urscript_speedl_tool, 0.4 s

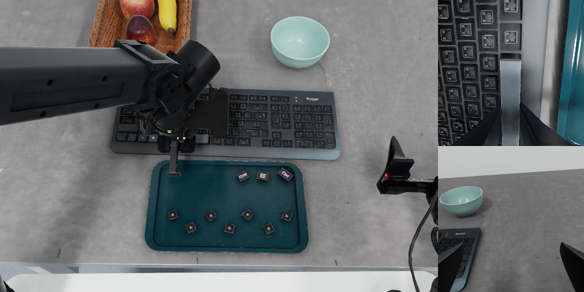R 307 496 275, -1 24 97, 100 7 -1, 88. L -67 595 348, 6 97 24, -3 24 -97, 14. Camera 623, 0 87 48, 100 0 0

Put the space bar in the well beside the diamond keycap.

speedl(in_tool([0.000, 0.000, 0.000, 0.00, 0.00, 0.00]), a=5) # right
rq_move(0) # right
speedl(in_tool([-0.005, 0.000, -0.001, 0.01, 0.01, 0.00]), a=5) # left
rq_move(235) # left
